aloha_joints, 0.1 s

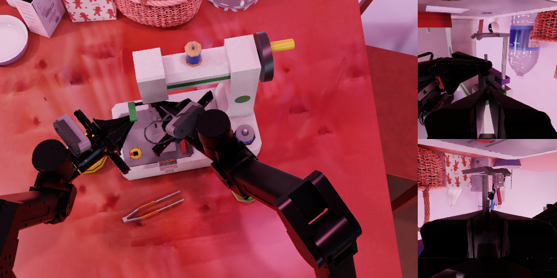R joints 34 118 64 41 -12 -3, 444 51 142, 66 72 -21, -73 68 0, 8. L joints -13 108 37 70 38 0, 406 104 156, 63 -78 -1, 78 63 0, 4. Camera -13 -43 1106, 36 -1 -93, -3 -100 0
[-0.234, 1.880, 0.643, 1.230, 0.664, 0.003, 0.05, 0.591, 2.060, 1.125, 0.720, -0.202, -0.050, 0.09]

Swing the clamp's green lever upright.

[-0.241, 1.823, 0.648, 1.170, 0.661, -0.001, 0.04, 0.591, 2.060, 1.125, 0.718, -0.202, -0.048, 0.04]
